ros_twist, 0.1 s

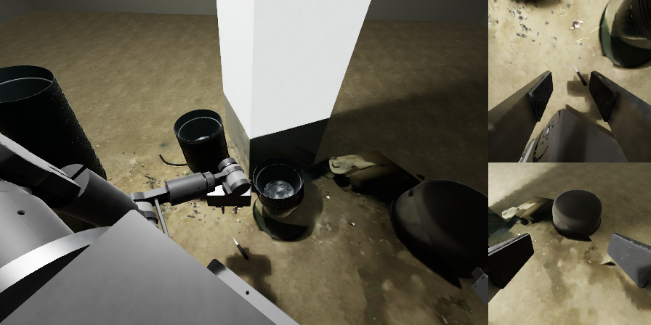R 630 -397 448, 76 0 -65, -3 -100 -4, 86. L 477 360 266, 3 6 -100, 59 -80 -3, 43. Base. Head 35 50. Camera 137 46 1100, 53 38 -76, 58 -81 0

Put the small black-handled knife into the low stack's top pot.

right_twist: {linear: {x: 0.000, y: 0.000, z: 0.000}, angular: {x: 0.00, y: 0.00, z: 0.00}}
right_gripper: {position: 0.086}
left_twist: {linear: {x: -0.104, y: -0.140, z: -0.237}, angular: {x: -0.08, y: 0.13, z: 0.95}}
left_gripper: {position: 0.043}
cmd_vel: {linear: {x: 0.000, y: 0.000}, angular: {z: 0.00}}
head: {pan: 0.00, tilt: 0.00}
